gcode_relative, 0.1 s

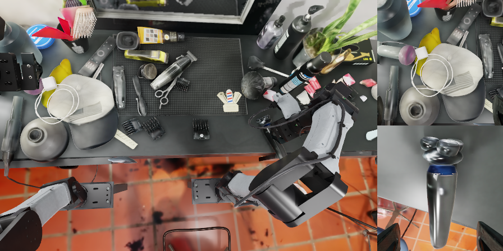R 180 -409 102, 0 1 -100, 40 -92 -1, 69. L 274 278 321, 49 2 -87, 1 -100 -2, 98. Camera 40 -27 814, 22 -11 -97, -3 -99 11

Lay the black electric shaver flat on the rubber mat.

T1 G91 G1 X0.9 Y-2.0 Z-9.9 A-0.1 B-0.4 C-0.7 S69.2
